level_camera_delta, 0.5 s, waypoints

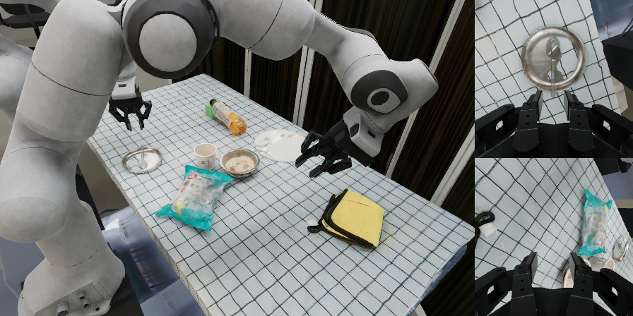R 183 505 605, -57 81 11, -80 -58 17, 40. L -338 552 876, -3 99 12, -97 0 -25, 28. Camera 696, 0 62 78, 100 0 0

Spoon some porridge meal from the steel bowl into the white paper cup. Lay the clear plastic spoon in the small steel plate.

done
